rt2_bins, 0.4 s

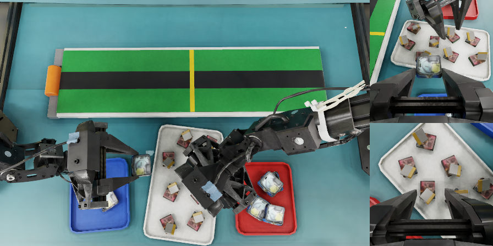R -86 -31 33, -34 41 -84, 76 65 1, 42. L -43 104 85, 6 -80 -60, -100 -8 1, 42. Camera -133 0 685, 28 0 -96, 0 -100 0

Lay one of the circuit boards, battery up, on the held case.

0 128 128 127 128 128 128 92 131 116 129 129 128 140 255
